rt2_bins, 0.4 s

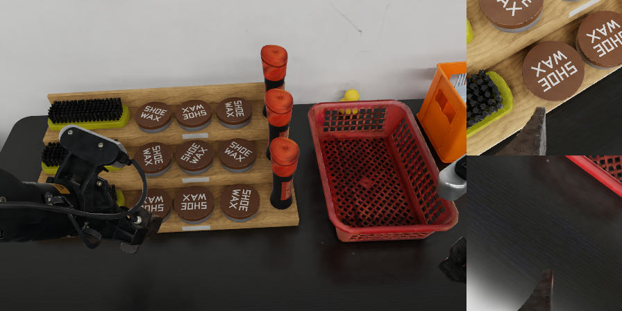R 211 -231 149, 25 13 -96, 56 -83 4, 82. L 300 188 123, 50 -32 -80, -53 -85 1, 82. Camera 0 34 569, 66 2 -75, -3 -100 -4

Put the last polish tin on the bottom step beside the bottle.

0 128 128 128 128 128 128 45 110 165 140 126 125 140 45
